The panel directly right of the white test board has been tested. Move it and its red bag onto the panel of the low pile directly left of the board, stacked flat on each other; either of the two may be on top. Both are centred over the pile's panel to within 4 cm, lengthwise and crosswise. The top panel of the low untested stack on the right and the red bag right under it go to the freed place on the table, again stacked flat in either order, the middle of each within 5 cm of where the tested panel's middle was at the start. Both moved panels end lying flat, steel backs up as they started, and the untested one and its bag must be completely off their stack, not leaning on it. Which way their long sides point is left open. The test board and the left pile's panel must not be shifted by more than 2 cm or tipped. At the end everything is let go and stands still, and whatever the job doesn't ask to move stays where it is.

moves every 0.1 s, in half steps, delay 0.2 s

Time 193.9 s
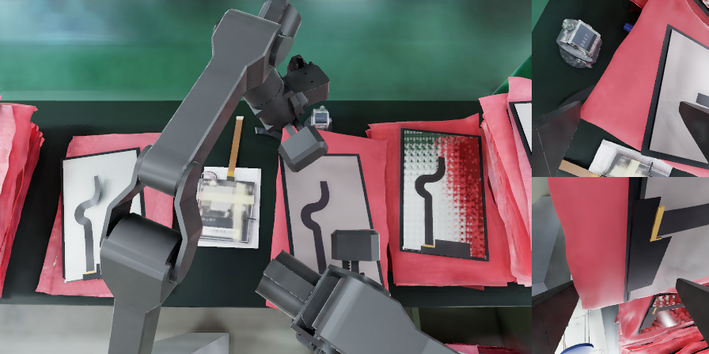C571 R535651256532591526499472596087 L512648315538592489540473412088

R489520506 L489520494
R489526506 L491524493
R489526506 L491522493
R493516505 L495516495
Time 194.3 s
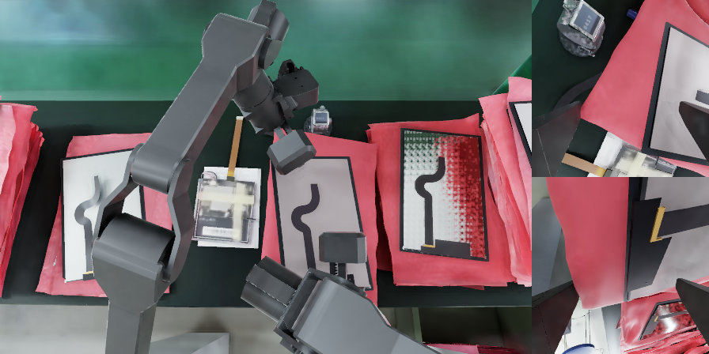C571 R532654256532591527499472596087 L508650315538592487538472412088

R493516507 L495516495
R491520507 L493520495
R489526506 L489524494
R487524506 L489522494
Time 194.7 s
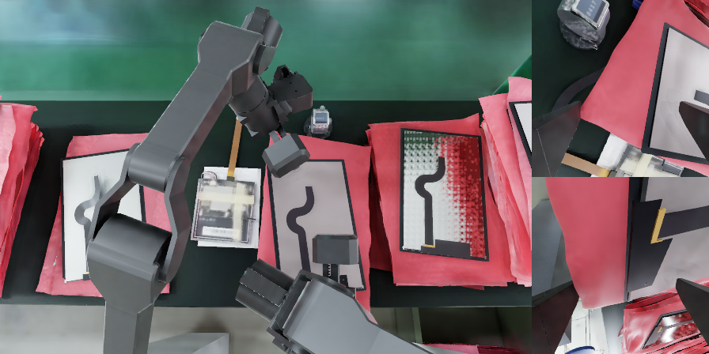C571 R530658256532591527499472596087 L506654315538592488538472412088

R493516505 L495516493
R495518507 L497514494
R495522509 L499518494
R495526507 L497522494
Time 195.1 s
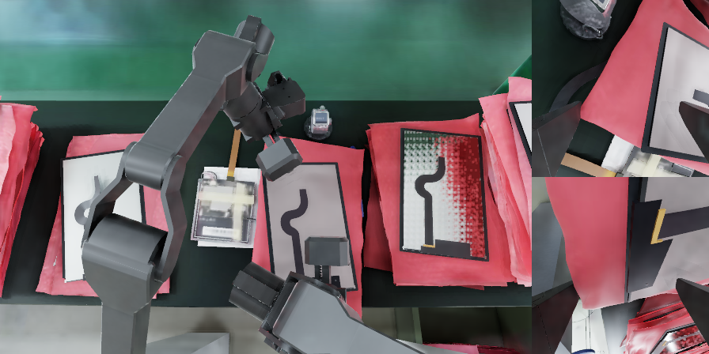C571 R528663256533591527499472596087 L504657315538592488537472411088

R497524507 L497522494
R499514506 L498512498
R499504504 L496506503
R499500496 L496500511
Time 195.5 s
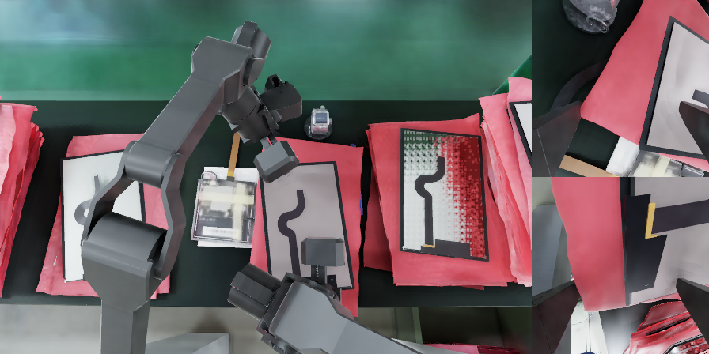C571 R527667257533590528500470596087 L503660315538592488538473412088

R498500488 L495500517
R499500480 L491498524
R500498474 L488496528
R502498484 L489496522
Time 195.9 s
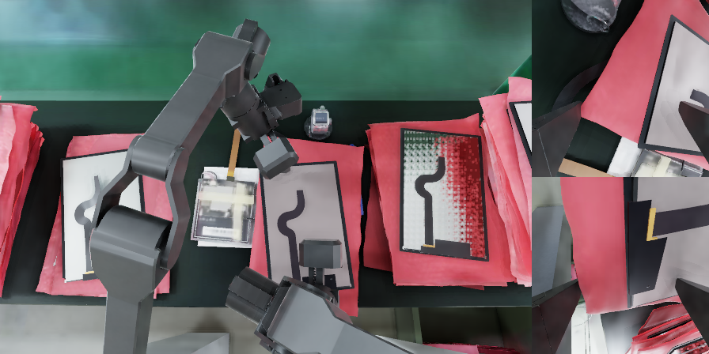C571 R526668256531590529500469595086 L504661316539591484537469412087

R505488493 L495488507
R506476499 L496482501
R504470497 L496476501
R504472499 L498474500
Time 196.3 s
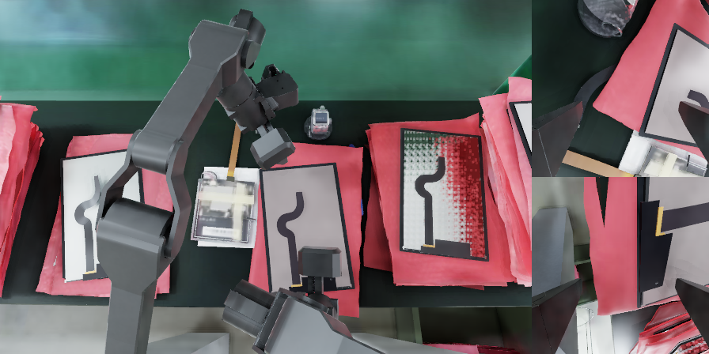C571 R526666253531590530500469595086 L502659319539591484537469412087

R504472499 L496474501
R504470499 L494474503
R504476499 L496482501
R502478502 L499482496
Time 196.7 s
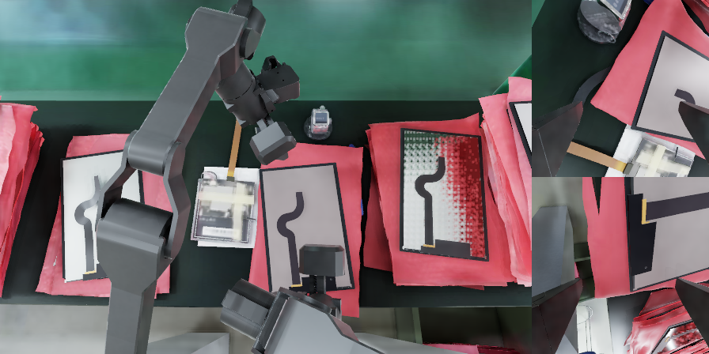C571 R526660253531590529500469595086 L502654319539591484537469412087

R505476503 L502482488
R503474504 L504480483
R507474503 L502476484
R505482503 L500482488
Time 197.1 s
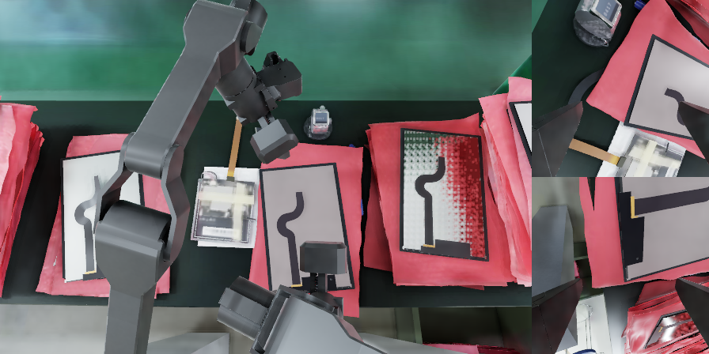C571 R525655254531590529500469595086 L503649318539591484536469412087

R503480504 L500484488
R505478503 L502482486
R507474505 L502480484
R507474505 L502478484
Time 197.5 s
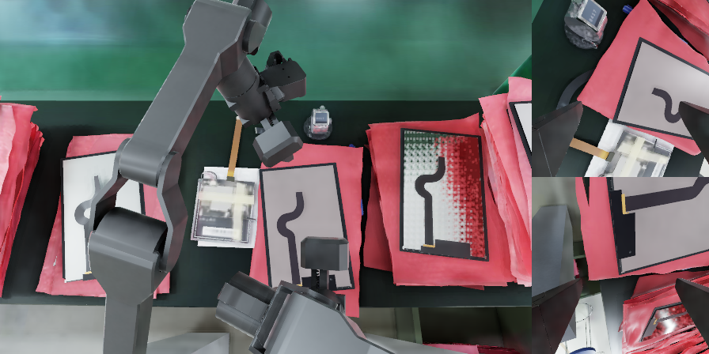C571 R525651254531590529500469595086 L504645315539591484536469412087

R505480503 L502482488
R504492501 L499492496
R504498501
L496502501
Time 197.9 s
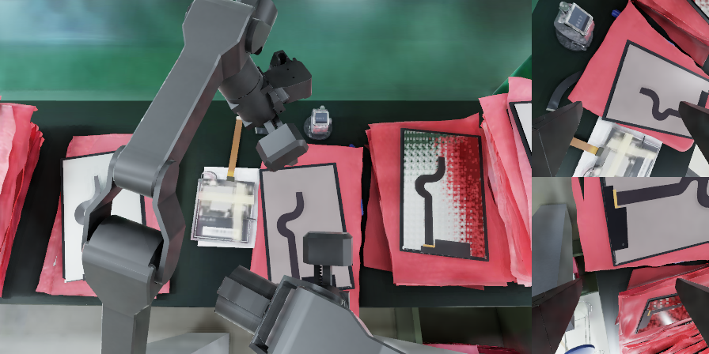C571 R526647255531590529500469595086 L505641312539591484536469412087

L496500503
L494500503
R504500499
hold
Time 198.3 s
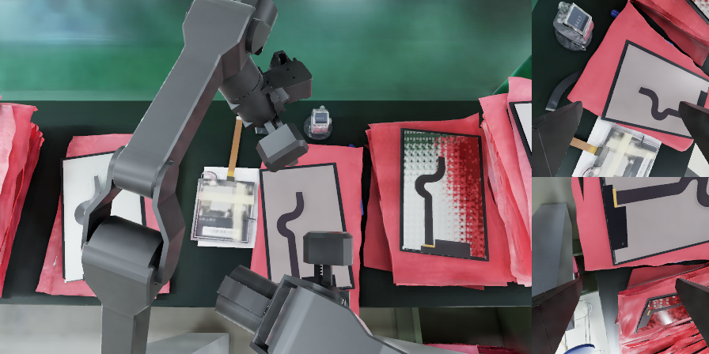C571 R526646255532590529500469595086 L505641312539591484536469412087

hold
hold
hold
hold
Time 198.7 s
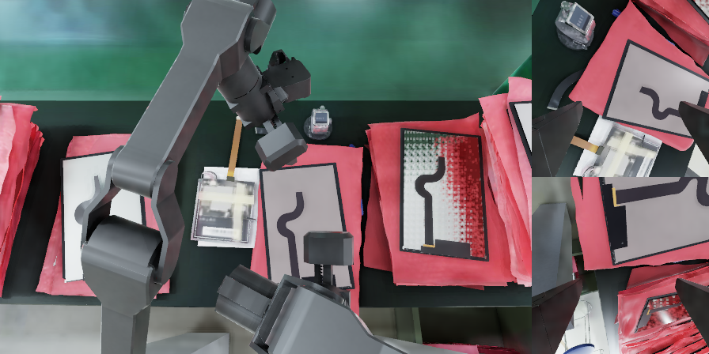C571 R526646255532590529500469595086 L505641312539591484537469412087

hold
hold
hold
hold
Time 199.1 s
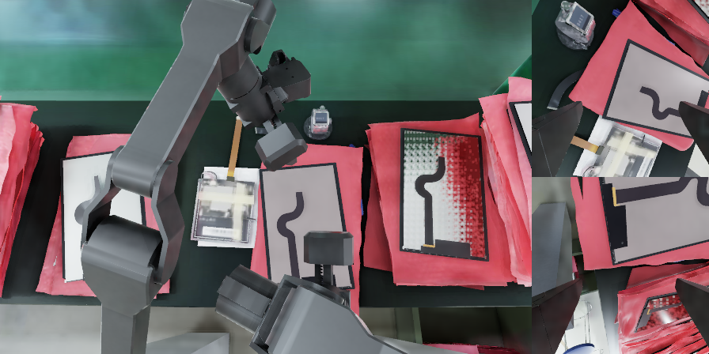C571 R526646255532590529500469595086 L505641312539591484537469412087

hold
hold
hold
hold
